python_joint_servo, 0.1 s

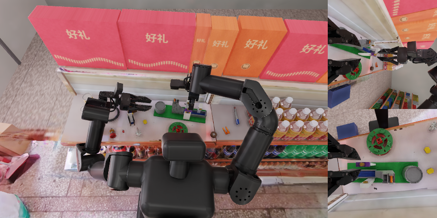R joints -139 -18 120 -99 -77 63 51, 436 -73 157, -1 -1 -100, 100 -10 0, 24. L joints -18 40 14 -128 26 55 -82, 405 164 201, 17 -92 -34, -98 -18 -1, 32. Camera -167 46 1088, 53 3 -85, 8 -100 1
right.servo_j([-2.429, -0.309, 2.101, -1.720, -1.342, 1.092, 0.896])
right.gripper.move(0.024)
left.servo_j([-0.319, 0.695, 0.250, -2.229, 0.455, 0.960, -1.436])
left.gripper.move(0.032)

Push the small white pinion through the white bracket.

right.servo_j([-2.449, -0.292, 2.089, -1.708, -1.350, 1.107, 0.917])
left.servo_j([-0.319, 0.697, 0.251, -2.229, 0.458, 0.962, -1.436])
left.gripper.move(0.031)
